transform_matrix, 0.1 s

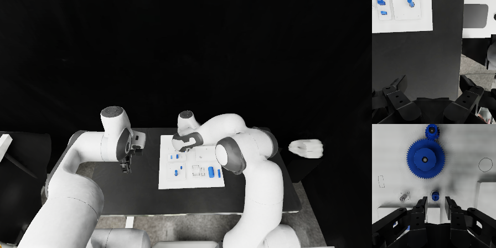R 573 -6 39, -1 1 -100, 2 -100 -1, 29. L 331 247 307, -2 1 -100, -100 1 2, 85. Camera -111 21 1093, 65 -3 -76, -2 -100 2
right matrix: 1.000 0.023 -0.007 0.573 0.023 -1.000 0.009 -0.006 -0.006 -0.009 -1.000 0.039; gripper: 0.029
left matrix: -0.012 -1.000 -0.015 0.331 -1.000 0.012 0.011 0.247 -0.010 0.016 -1.000 0.307; gripper: 0.085

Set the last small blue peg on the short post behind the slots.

right matrix: 1.000 0.023 0.000 0.580 0.023 -1.000 0.002 -0.005 0.000 -0.002 -1.000 0.032
